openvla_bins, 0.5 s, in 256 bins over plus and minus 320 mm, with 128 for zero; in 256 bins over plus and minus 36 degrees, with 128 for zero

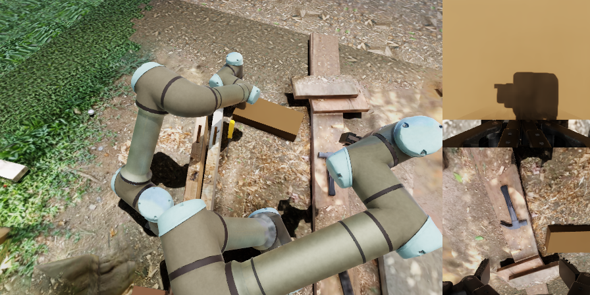R 425 2 749, 21 7 98, -91 -35 22, 87. L 82 -227 1360, 8 55 83, -43 77 -47, 0. Camera 1074, 0 -52 -85

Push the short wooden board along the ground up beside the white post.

128 128 128 128 128 128 255 131 127 124 128 128 128 0
